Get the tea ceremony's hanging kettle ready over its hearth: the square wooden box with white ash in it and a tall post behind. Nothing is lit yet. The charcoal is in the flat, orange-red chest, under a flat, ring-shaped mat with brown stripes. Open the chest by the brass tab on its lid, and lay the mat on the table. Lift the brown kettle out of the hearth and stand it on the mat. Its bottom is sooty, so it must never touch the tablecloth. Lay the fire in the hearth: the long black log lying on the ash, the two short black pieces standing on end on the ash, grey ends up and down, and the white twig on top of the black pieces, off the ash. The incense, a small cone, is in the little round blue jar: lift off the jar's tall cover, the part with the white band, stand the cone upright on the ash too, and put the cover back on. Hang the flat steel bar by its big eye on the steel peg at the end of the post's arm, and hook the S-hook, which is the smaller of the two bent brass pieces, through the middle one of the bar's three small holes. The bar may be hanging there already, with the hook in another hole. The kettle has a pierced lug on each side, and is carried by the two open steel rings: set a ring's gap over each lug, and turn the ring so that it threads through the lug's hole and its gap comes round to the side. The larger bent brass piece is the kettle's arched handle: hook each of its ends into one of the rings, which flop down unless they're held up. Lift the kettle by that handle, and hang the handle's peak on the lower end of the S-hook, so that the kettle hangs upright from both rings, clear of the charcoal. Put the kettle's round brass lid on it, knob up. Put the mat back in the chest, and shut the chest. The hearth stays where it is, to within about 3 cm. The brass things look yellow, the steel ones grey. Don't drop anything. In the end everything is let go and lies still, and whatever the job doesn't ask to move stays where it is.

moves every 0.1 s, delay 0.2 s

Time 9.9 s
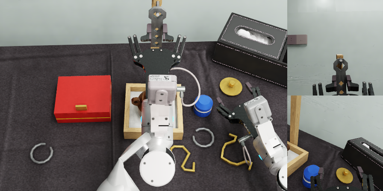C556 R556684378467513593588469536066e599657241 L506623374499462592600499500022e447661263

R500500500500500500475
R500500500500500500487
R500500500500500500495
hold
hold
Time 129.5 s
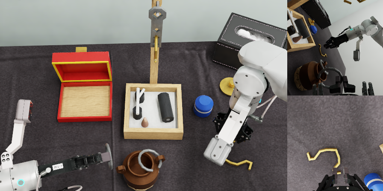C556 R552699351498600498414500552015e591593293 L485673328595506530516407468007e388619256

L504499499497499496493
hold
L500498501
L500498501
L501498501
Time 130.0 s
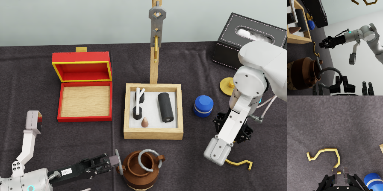C556 R552699351498600498415500552015e591593293 L489674327595499532506403479007e390623258

L501498501
L500498501
L500498501
L500498501
L500498501
L500498501
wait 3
L500501500499501500493
L501504500498502501493
L501509501
L500513501
L500512499
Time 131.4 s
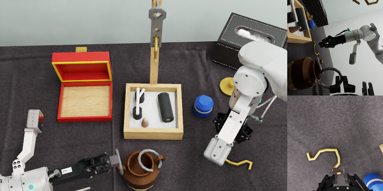C556 R552699351498600498415500552015e591593293 L489675327595500530506402480007e390623258

L500510498
L501506499
L501503499
hold
hold
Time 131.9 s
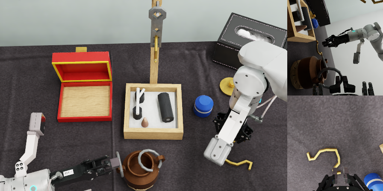C556 R552699351498600498415500552014e591593293 L489678327595500530506402480007e392625259

hold
L500501498503500501493
L500501498505500501493
L500501498507500502493
L500501498508500502493
L500500497508500502493
L500501497507500502493
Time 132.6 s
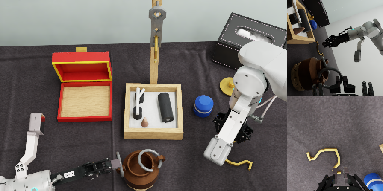C556 R552699351498600498415500552014e591593293 L489679327595500530509405471007e392625259

L500501497507500502493
L500501498508500502493
L500501498508500502493
L500501498508500502493
L500501497508500502493
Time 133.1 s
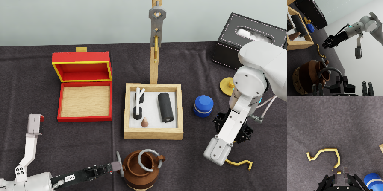C556 R552699351498600498415500552014e591593293 L489679326595500530513410458007e391625259

L500501497508500502493
L500502497508500502493
L500502498508500502493
L500502497512500503493
L501503497516500504493
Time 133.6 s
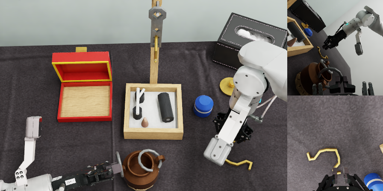C556 R552699351498600498415500552014e591593293 L489680325595499530517419444007e391626259

L501504497516500504493
L501504497516500504493
L500505498517500505493
L501505498517500505493
L500504498516500504493e501506496
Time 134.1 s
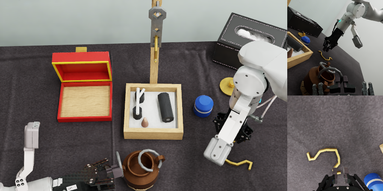C556 R552699351498600498415500552014e591593293 L490681324596498530522440423007e392627258

L500504498516500504493e501507496
L500504501517499504493
L501504500517499504493
L500504500516499504493
L500505499516500504493
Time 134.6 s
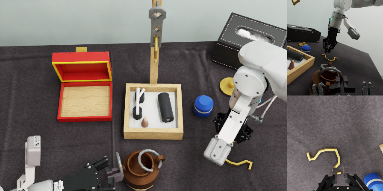C556 R552699351498600498415500552014e591593293 L490682323596498529527469409007e393629258

L500505500517500504493
L500505501517499504493
L499504501515499504493
L500504500513500504493
L500503501509500503493
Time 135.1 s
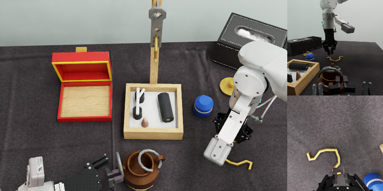C556 R552699351498600498415500552014e591593293 L490684322596497528528501404007e394631258

L500502501506499501493e501506495
L500500501503499500493e500506495
hold
hold
hold
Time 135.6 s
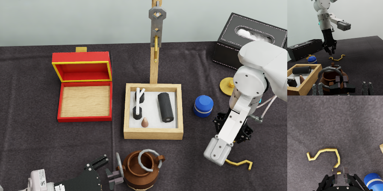C556 R552699351498600498415500552014e591593293 L490685322596497528529514405007e394632257

hold
R500505500
R500511499
R499520499
R499526498
R500521498
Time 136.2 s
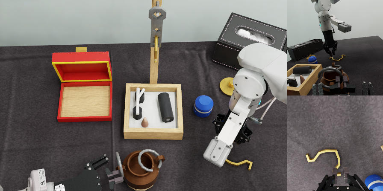C556 R552702351498600498415499552014e591595293 L490685322596497529529514405007e394632257

R500514498e499513501
R500506500e500509500
R499502499
hold
hold
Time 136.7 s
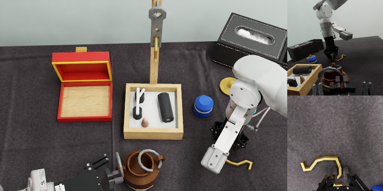C556 R552709351498600498415500552014e589600294 L490685322596497529529514405007e394632257

R500501500500500500486
R500501500500500500486
R500500500500500500493
R500500500500500500495
R500500500500500500495
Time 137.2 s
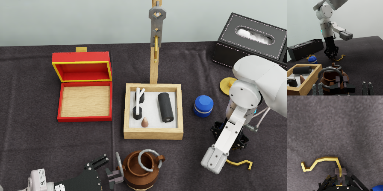C556 R552709350498600498415500552005e590600293 L490685322596497529529514405007e394632257

R500500500500500500495
R500493500
R500487500
R485476498500509509495
R471470493499517518495
R465469490499522523495
R462471490499524525495
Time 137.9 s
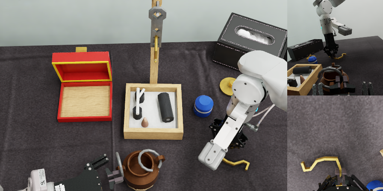C556 R548703349489599497420494560005e593598291 L490685322596497529529514405007e394632257

R461472488499524526495
R460472487498524526495
R461473486498524526495
R461473486498525526495e527519470
R464477485498524526495e524522470
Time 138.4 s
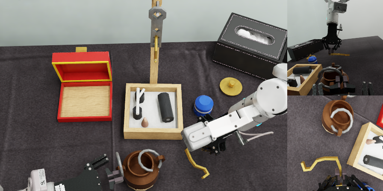C556 R528688343447584507463469587005e609599280 L490685322596497529529514405007e394632257

R466479485498524527495
R472485486497524526495
R475489487497524525495
R479493488497524525495
R481495488497524526495
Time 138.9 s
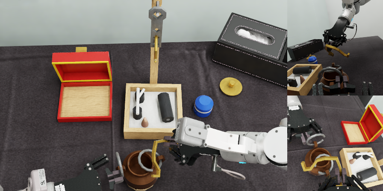C556 R511676338423553536522468592005e619609268 L490685322596497529529514405007e394632257

R485499489496524526495
R484501488496523526495
R485503489497523526495
R486504489497523526495e474551497
R487506490496524526495e467555495
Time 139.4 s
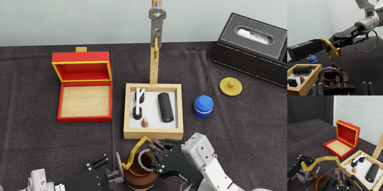C556 R504672336431519569570494571005e616624264 L490685322596497529529514405007e394632257

R488506490496524527495
R487505490497521525495
R488505492497520523495
R491504495497514516495
R492503496498508510495e478524482
